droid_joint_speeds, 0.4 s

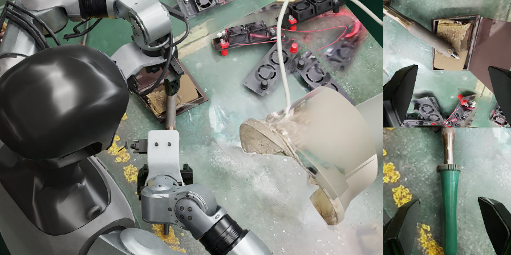R joints -56 -45 62 -48 106 44 -66, 161 -2 68, 38 45 -81, 76 -65 -1, 57. L joints -85 63 -64 2 4 -56 -91, 256 130 113, 3 -1 -100, 15 99 -1, 72. Camera -12 -275 998, 25 30 -92, 77 -64 0

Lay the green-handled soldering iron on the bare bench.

[0.07, 0.33, 0.17, 0.58, -0.57, 0.00, 0.40, 0.43, 0.00, 0.00, 0.00, 0.00, 0.00, 0.00, 0.00, 0.13]
